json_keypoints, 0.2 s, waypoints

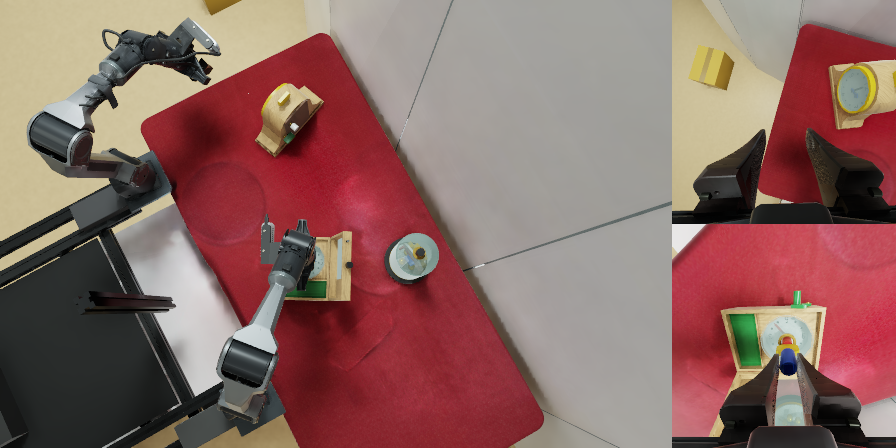R 271 -76 117, 0 1 -100, 49 87 1, 20. L 274 456 203, 42 13 -90, 29 -96 0, 51. Camera 283 -223 1397, 8 14 -99, 88 -48 0
{"right": {"points": [270.5, -76.8, 236.7, 261.2, -93.5, 116.5, 280.7, -58.8, 116.8]}, "left": {"points": [223.9, 440.2, 310.6, 284.1, 421.7, 202.5, 263.7, 489.3, 202.7]}}

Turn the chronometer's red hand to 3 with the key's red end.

{"right": {"points": [272.1, -76.8, 253.9, 262.5, -90.0, 133.6, 283.7, -59.8, 134.2]}, "left": {"points": [223.9, 440.0, 310.5, 284.0, 422.1, 202.3, 263.8, 488.9, 202.6]}}
